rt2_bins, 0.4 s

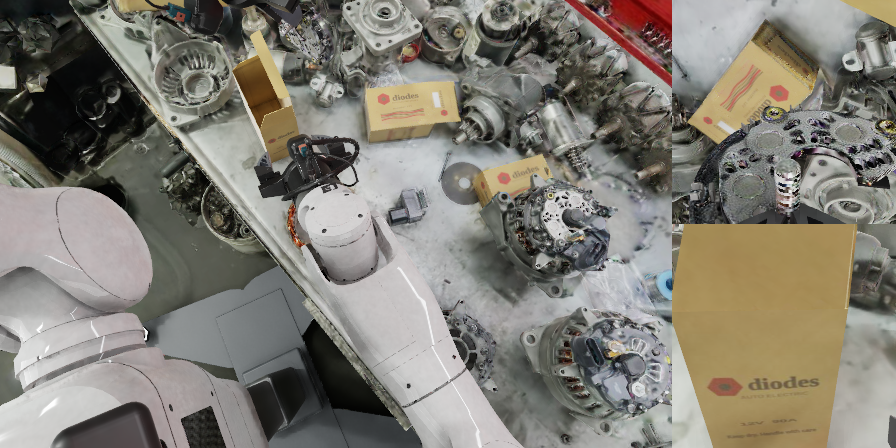R 264 357 103, 3 83 -55, 100 -4 -1, 79. L 317 430 310, 50 -5 -87, -33 91 -24, 8. Camera 193 39 762, 12 26 -96, 91 -42 0

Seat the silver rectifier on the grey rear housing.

0 131 111 135 120 130 124 1 141 117 120 117 132 146 255
